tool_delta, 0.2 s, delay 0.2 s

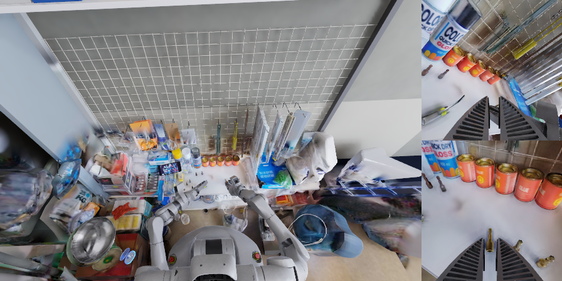R 87 1271 675, -32 68 66, 88 -4 47, 20. L -73 1137 606, 63 29 72, 62 -75 -24, 17. Camera 1281, -2 76 65, 100 3 0

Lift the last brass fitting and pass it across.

R501499500500500500501 L482521499493499487502
